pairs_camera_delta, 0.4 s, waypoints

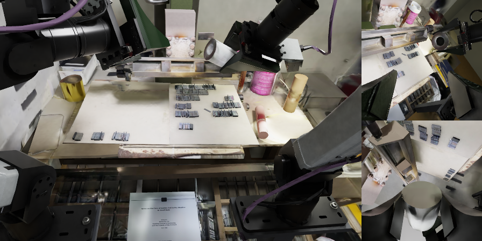R 103 -136 577, -42 43 80, -1 88 -47, 51. L -63 -139 482, 62 -35 70, 72 -10 -69, 83. Camera 544, 5 -79 -61

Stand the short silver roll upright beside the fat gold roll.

R: position x=-50 y=-6 z=-21 rotation rx=+9.4 ry=-5.7 rz=+2.8 grip=-41 | L: position x=+9 y=-10 z=-2 rotation rx=+3.4 ry=+3.2 rz=-5.5 grip=-1
